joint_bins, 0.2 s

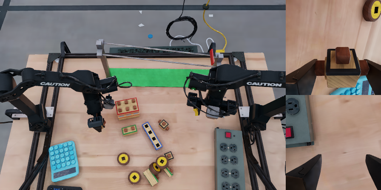R joints -15 79 60 -72 -15 -91, 11 -240 130, -25 5 -97, 22 98 0, 56. L joints 17 91 54 -56 33 6, -18 198 80, -54 -12 -84, -82 -18 55, 58. Camera -304 2 1023, 41 1 -91, 0 -100 -1

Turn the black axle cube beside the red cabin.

128 128 128 128 128 128 180 142 112 111 141 140 152 53
